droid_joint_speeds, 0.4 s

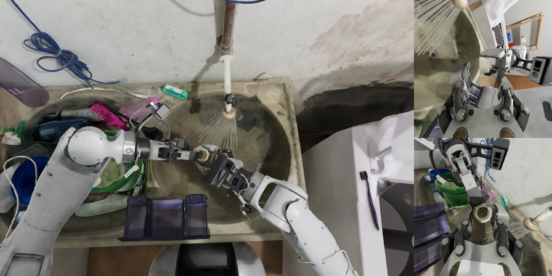R joints -83 -61 64 -124 -69 -21 26, 391 11 213, 57 81 -17, 82 -54 16, 40. L joints 51 -53 -57 -98 -15 0 -67, 397 38 218, 0 -91 -41, -42 -38 83, 55. Camera 239 -2 854, 30 -1 -96, -3 -100 0

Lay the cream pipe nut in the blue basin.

[0.00, 0.00, 0.00, 0.00, 0.00, 0.00, 0.00, 1.00, -0.01, -0.05, 0.04, 0.01, 0.05, 0.01, 0.04, 0.54]
